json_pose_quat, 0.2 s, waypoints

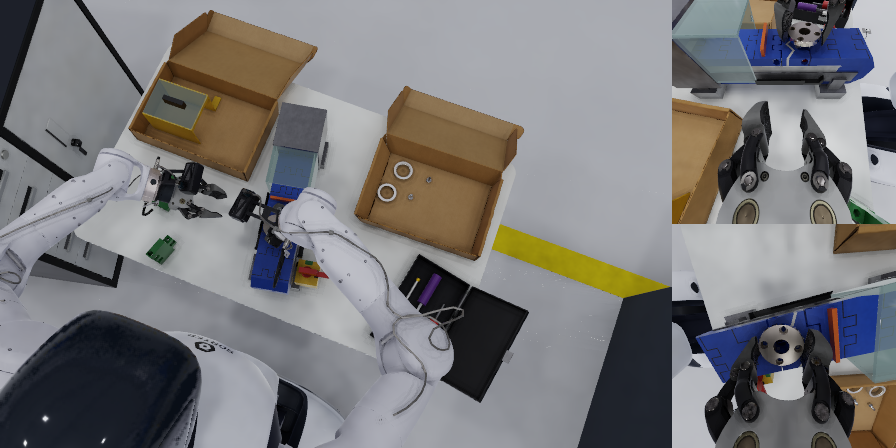R 413 46 123, 3 42 -91, 100 -7 0, 59. L 417 190 108, 17 -90 -41, -98 -19 0, 41. Camera 174 -186 1321, 24 9 -97, 36 -93 1
{"right": {"position": [0.413, 0.046, 0.123], "rotation": [0.145, -0.716, -0.665, -0.158], "gripper": 0.059}, "left": {"position": [0.417, 0.190, 0.108], "rotation": [0.345, 0.647, -0.535, 0.419], "gripper": 0.041}}

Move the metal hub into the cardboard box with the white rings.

{"right": {"position": [0.428, 0.009, 0.163], "rotation": [0.128, -0.784, -0.583, -0.170], "gripper": 0.040}, "left": {"position": [0.417, 0.190, 0.109], "rotation": [0.348, 0.645, -0.534, 0.421], "gripper": 0.040}}
